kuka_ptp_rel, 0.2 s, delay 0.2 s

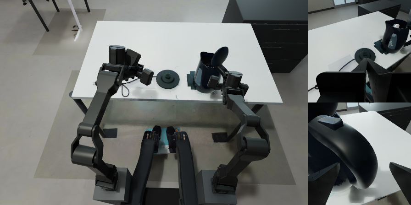R joints -6 99 62 8 8 7, 498 -328 147, 85 -24 -48, -29 -96 -4, 84. L joints -10 91 91 -33 19 12, 445 112 304, 72 -47 -51, -54 -84 -1, 0. Camera -119 40 900, 53 2 -85, 2 -100 -1

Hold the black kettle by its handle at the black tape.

R: PTP_REL {A1 -1.15, A2 -0.53, A3 -1.59, A4 3.28, A5 -3.58, A6 -1.56}
R: GRIP(84.2)
